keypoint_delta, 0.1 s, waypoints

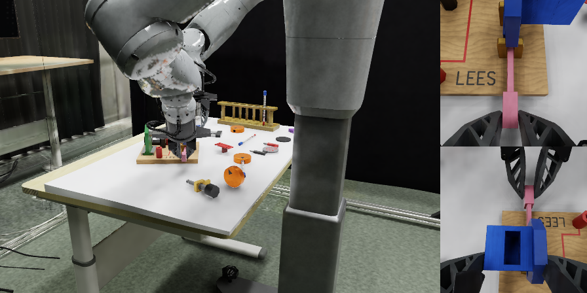R -83 298 1060, 1 87 -50, -100 -1 -2, 48. L -100 356 954, -1 87 49, 100 -1 3, 12. Camera 389, 0 32 95, 100 0 0

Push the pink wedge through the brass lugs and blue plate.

R499501500458499500545500501 L501498516486500500510500500
